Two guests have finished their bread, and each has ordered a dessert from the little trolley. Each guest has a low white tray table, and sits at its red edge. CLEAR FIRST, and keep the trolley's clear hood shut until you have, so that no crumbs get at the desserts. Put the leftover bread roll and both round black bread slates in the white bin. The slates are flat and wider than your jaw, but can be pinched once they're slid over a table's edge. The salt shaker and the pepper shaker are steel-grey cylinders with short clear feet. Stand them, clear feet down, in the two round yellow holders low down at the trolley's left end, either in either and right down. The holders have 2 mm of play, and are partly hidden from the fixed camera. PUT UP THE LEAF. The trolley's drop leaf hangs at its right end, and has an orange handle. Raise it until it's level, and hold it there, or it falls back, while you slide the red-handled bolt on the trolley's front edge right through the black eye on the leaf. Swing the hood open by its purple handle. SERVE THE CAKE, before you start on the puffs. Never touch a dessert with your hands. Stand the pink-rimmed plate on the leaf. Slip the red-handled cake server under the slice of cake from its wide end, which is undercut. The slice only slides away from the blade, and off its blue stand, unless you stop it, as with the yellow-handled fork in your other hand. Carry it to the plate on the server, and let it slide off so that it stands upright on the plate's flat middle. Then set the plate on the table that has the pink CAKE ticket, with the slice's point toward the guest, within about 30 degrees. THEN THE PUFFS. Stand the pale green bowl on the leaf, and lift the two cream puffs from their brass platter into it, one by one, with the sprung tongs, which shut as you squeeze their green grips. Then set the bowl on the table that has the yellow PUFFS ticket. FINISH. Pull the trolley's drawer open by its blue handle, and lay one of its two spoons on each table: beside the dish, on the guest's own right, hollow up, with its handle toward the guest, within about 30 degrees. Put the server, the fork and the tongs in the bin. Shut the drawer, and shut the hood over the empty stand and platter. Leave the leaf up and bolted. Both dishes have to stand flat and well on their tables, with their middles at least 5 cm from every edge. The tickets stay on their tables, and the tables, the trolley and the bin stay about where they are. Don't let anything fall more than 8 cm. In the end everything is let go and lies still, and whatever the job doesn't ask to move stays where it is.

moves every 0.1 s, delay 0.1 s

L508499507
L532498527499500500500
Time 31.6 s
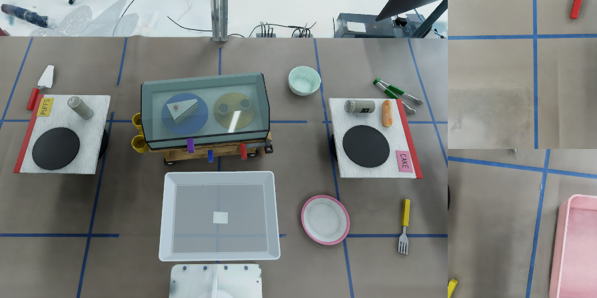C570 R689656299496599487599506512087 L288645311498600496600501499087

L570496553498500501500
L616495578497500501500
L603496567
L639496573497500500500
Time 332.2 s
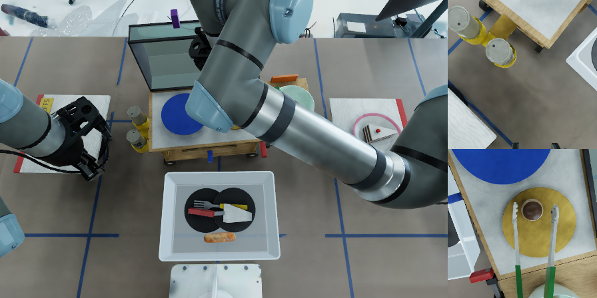C570 R519632333535593490521503598033 L420645291500600500570500429036

hold
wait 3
R501506500
R501512501
R501516501
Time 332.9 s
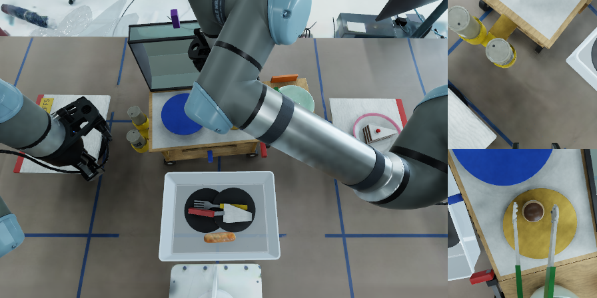C570 R519633333535593490520503598033 L420645291500600500570500429036

R502520501
R501521501
R501520500
R501519500
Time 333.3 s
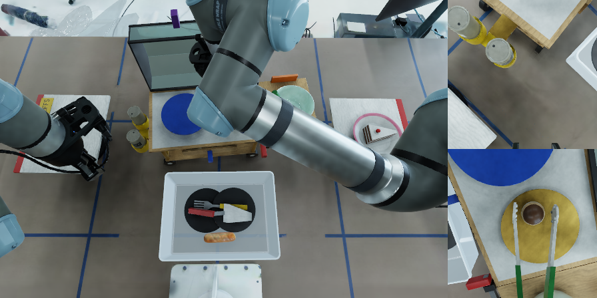C570 R519637334535593490520503598033 L420645291500600500570500429036

R501517500
R501516500
R501512500
R501509500
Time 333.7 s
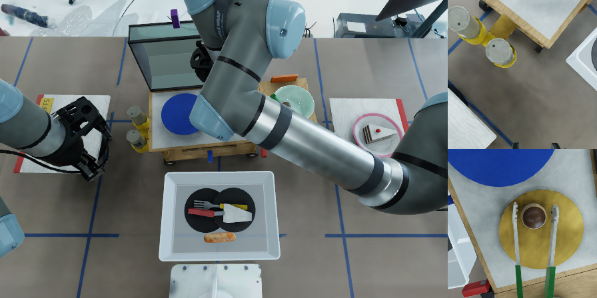C570 R519641334535593490520503598033 L420645291500600500570500429036

R501505499
R501503499
R501502499500500500492
R501502500500500500492
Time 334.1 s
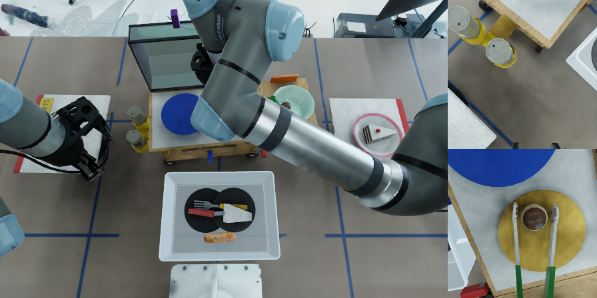C570 R519642334535593490520503598033 L420645291500600500570500429036

R501501500500500500492
hold
hold
hold
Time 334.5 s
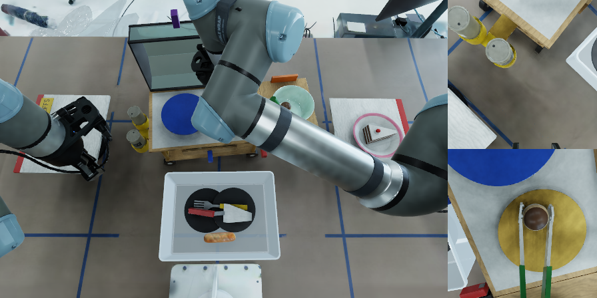C570 R519643334535593490520503598027 L420645291500600500570500429036

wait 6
R499494500
R499488500
R499482500
R499477501
R499475502
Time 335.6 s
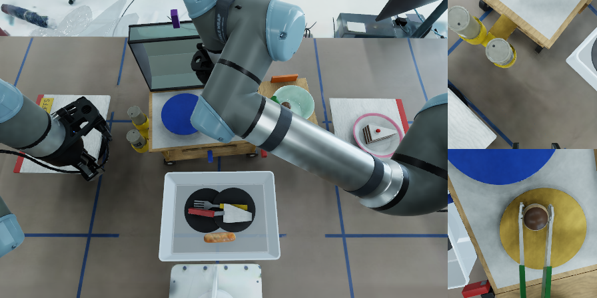C570 R520641333535593490520503598027 L420645291500600500570500429036

R499475501
R499474501
R499474501
R499473501
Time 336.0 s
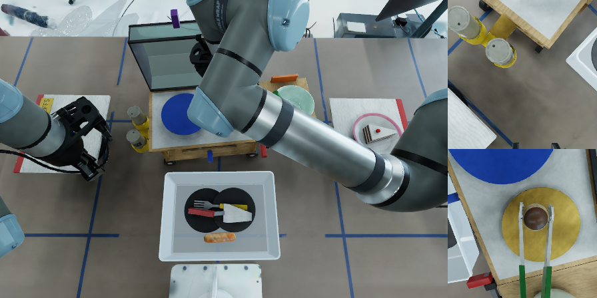C570 R520635333535593490520503598027 L420645291500600500570500429036

R499474501
R499480501
R499486501
R500491502
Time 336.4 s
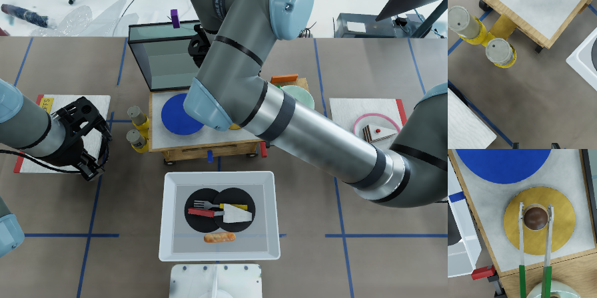C570 R519630333535593490521503598027 L420645291500600500570500429036

R500495502
R500497501
hold
hold
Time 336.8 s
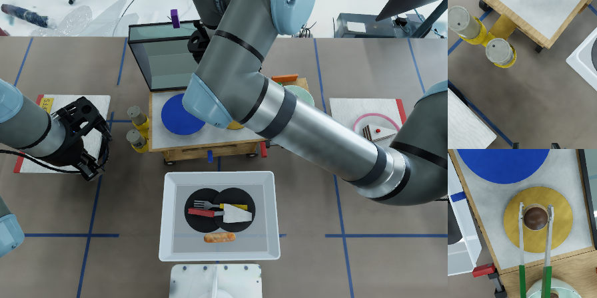C570 R519628333535593490520503598027 L420645291500600500570500429036

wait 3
R531500504500500497500
R602496509498499490500
R601496509498500490500
R657489505496500484500
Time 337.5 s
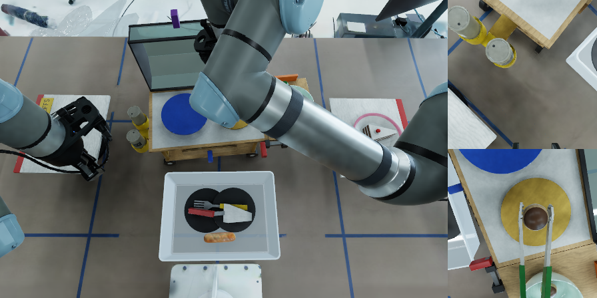C570 R527628334537592490520502598027 L420645291500600500570500429036

R625490501497500487500
R626487495496500487500
R589490494497500491500
R559493495498500494500
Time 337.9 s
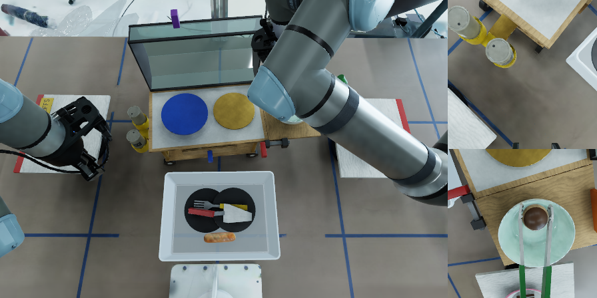C570 R558625335547587488520503598027 L420645291500600500570500429036

R534496497499500497500
R518498498
R509499499
R505500499
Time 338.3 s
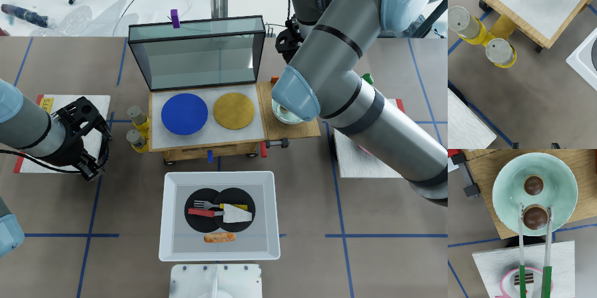C570 R569624334550586487520503598027 L420645291500600500570500429036

R503500500
hold
hold
hold
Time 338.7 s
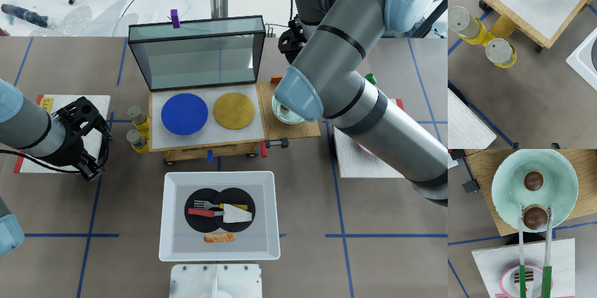C570 R570624334550585487520503598027 L420645291500600500570500429036

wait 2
R499506500
R499512500
R500518500
R500523499
R500522498
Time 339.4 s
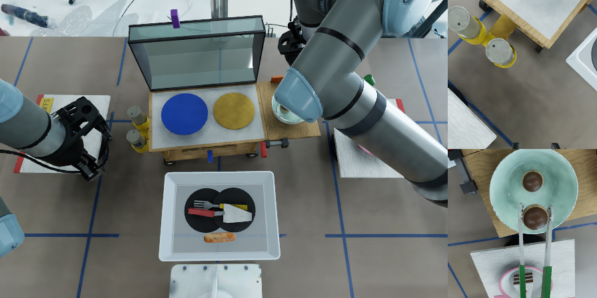C570 R570626334550585487520503598027 L420645291500600500570500429036

R500523498
R500523498
R500519498
R500518499
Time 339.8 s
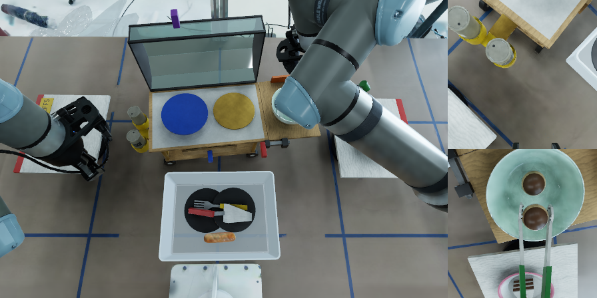C570 R570631334550585487520503598027 L420645291500600500570500429036

R500516499
R499516499
R499516499
R499513499
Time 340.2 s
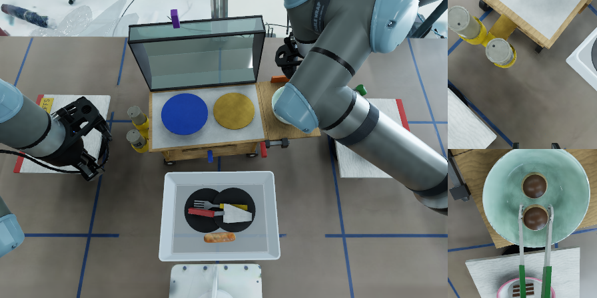C570 R570635334550585487520503598027 L420645291500600500570500429036

R499509499
R499506499500500500507
R500504498500500500507
R500503498500500500507
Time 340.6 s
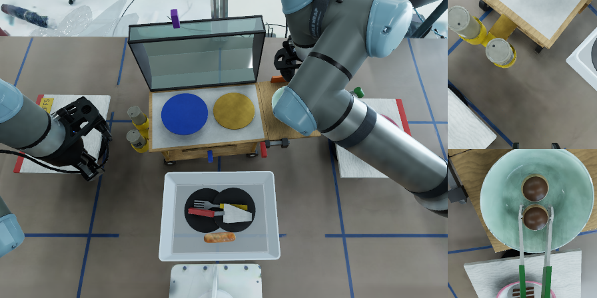C570 R570637334550585487520503598027 L420645291500600500570500429036

R500501499500500500507
hold
hold
hold
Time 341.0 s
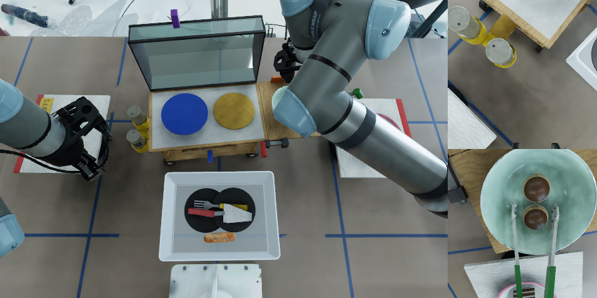C570 R570638334550585487521503598034 L420645291500600500570500429036

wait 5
R500493500
R500488500
R500482500
R500479501
R500480501
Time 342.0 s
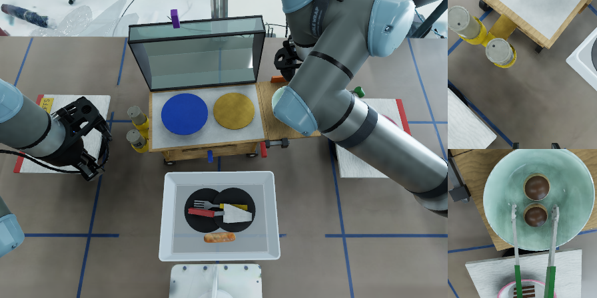C570 R570635334550585487520503598034 L420645291500600500570500429036

R500479500
R500478500
R500477500
R500476500
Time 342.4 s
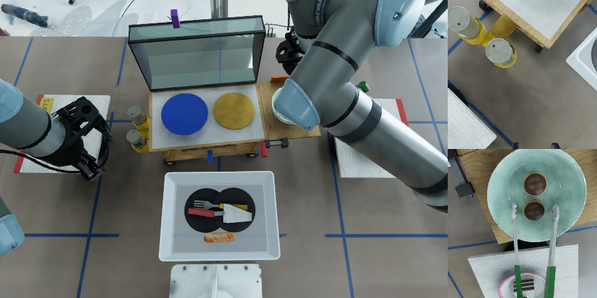C570 R570630334550585487520503598034 L420645291500600500570500429036

R500478500
R500484500
R500490500
R500495500
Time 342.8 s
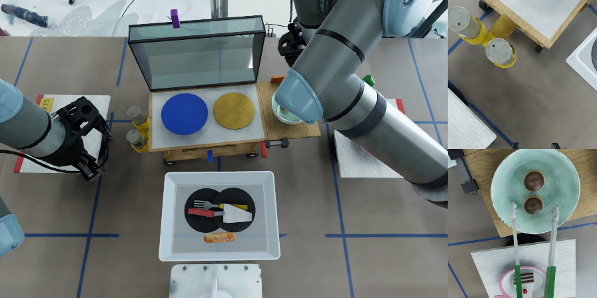C570 R570625334550585487520503598034 L420645291500600500570500429036

R500498500
hold
hold
hold
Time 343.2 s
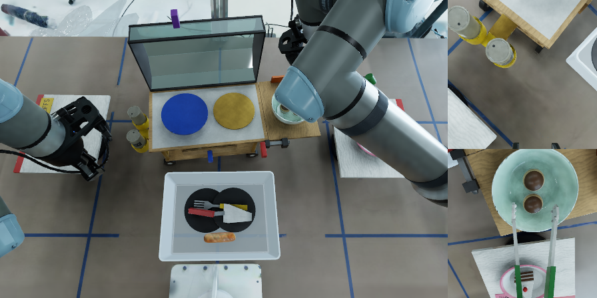C570 R570624334550585487520503598034 L420645291500600500570500429036

hold
R500501500500500500490
R500501500500500500490
R500501500500500500490
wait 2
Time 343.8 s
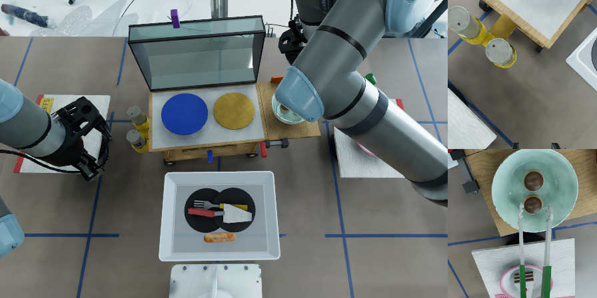C570 R570624334550586487520503598026 L420645291500600500570500429036

hold
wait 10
R491503496500497503500
R469510486502490513500
R441514469503480525500
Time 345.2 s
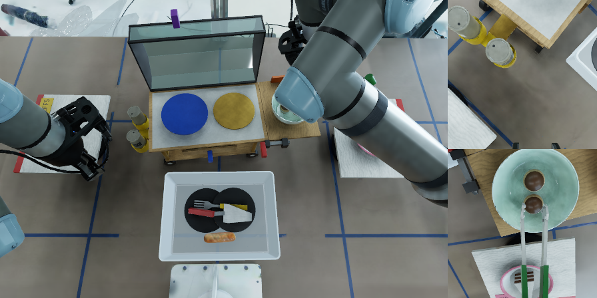C570 R570624334550586487520503598024 L420645291500600500570500429036

R416513450504471535500
R407506437504467540500
R417499439503471536500
R441495453502479526500
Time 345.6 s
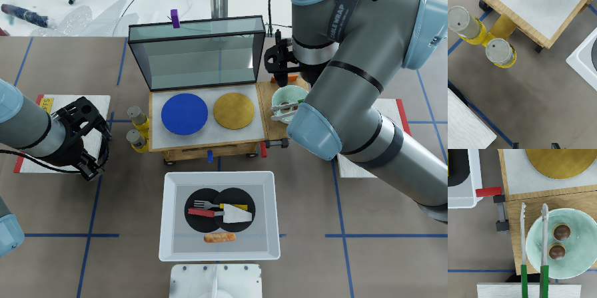C570 R553628324529596498499503600024 L420645291500600500570500429036

R464494469501487516500
R481495483501493509500
R491497491501496505500
R496498496501498502500
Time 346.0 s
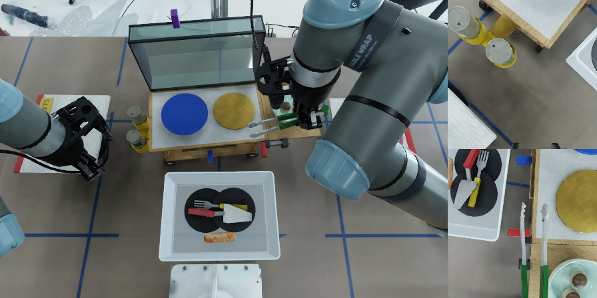C570 R541627315512599502485500599024 L420645291500600500570500429036

R498499498
hold
hold
hold
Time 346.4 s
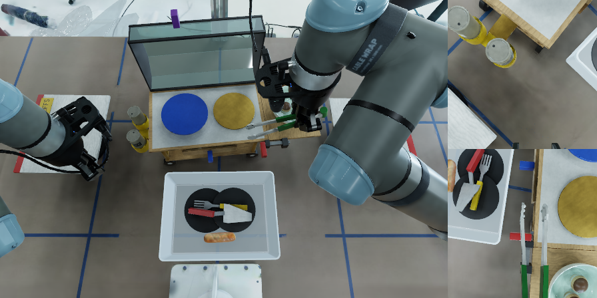C570 R541627314511599502484499599024 L420645291500600500570500429036

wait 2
R498504500
R490514496499499502500
R479529490499497503500
R465547482499496506500
R453565471499494508500
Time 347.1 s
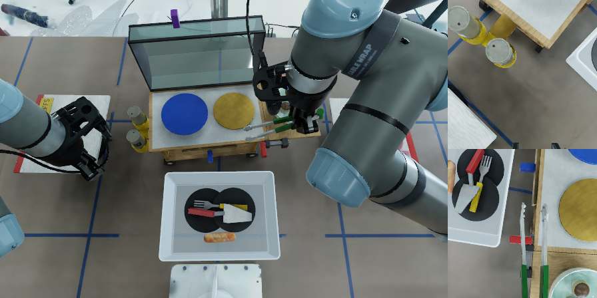C570 R538629313509600503483499599024 L420645291500600500570500429036

R443580459499493510500
R436592445498492512500
R449574453498494510500
R448578443498494511500
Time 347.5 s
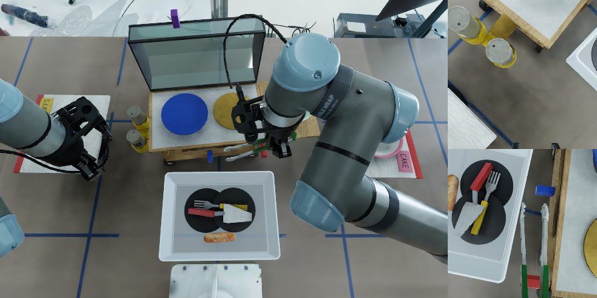C570 R526647305502600502477498597024 L420645291500600500570500429036

R449580432497494513500
R449585418496494514500
R461567432496496512500
R464565426495496512500
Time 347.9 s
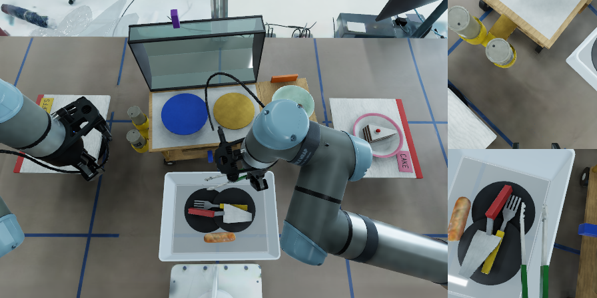C570 R513666290492600500472498596024 L420645291500600500570500429036

R469560424494497512500
R472556423494497511500
R477549428494498510500
R484537442495498508500
